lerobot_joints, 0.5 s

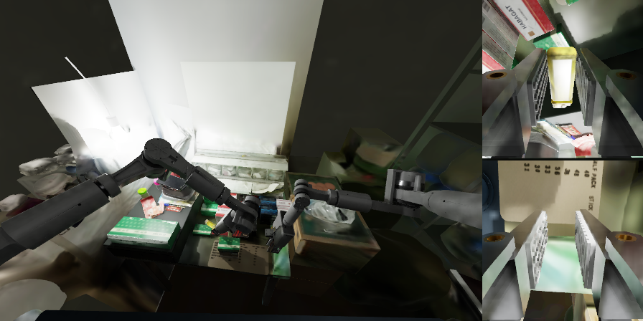R joints -45 73 32 -96 55 76 -12, 387 -122 95, 1 21 -98, 100 -6 0, 20. L joints -10 105 19 -77 -92 82 14, 438 112 158, 26 43 -86, -85 52 0, 20. Torso joints 180. Base. Camera 55 -2 804, 81 2 -58, 2 -100 0
{"right_j1.pos": -44.7, "right_j2.pos": 73.4, "right_j3.pos": 32.3, "right_j4.pos": -95.8, "right_j5.pos": 55.3, "right_j6.pos": 75.7, "right_j7.pos": -12.1, "right_grip.pos": 25, "left_j1.pos": -10.3, "left_j2.pos": 104.8, "left_j3.pos": 19.2, "left_j4.pos": -77.2, "left_j5.pos": -91.7, "left_j6.pos": 82.3, "left_j7.pos": 14.2, "left_grip.pos": 25, "t1.pos": 180.0, "forward.pos": 0.0, "left.pos": 0.0, "turn_left.pos": 0.0}

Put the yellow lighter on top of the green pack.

{"right_j1.pos": -44.7, "right_j2.pos": 73.4, "right_j3.pos": 32.3, "right_j4.pos": -95.8, "right_j5.pos": 55.3, "right_j6.pos": 75.7, "right_j7.pos": -12.1, "right_grip.pos": 26, "left_j1.pos": -10.4, "left_j2.pos": 107.9, "left_j3.pos": 17.9, "left_j4.pos": -75.7, "left_j5.pos": -90.6, "left_j6.pos": 83.5, "left_j7.pos": 14.2, "left_grip.pos": 19, "t1.pos": 180.0, "forward.pos": 0.0, "left.pos": 0.0, "turn_left.pos": 0.0}
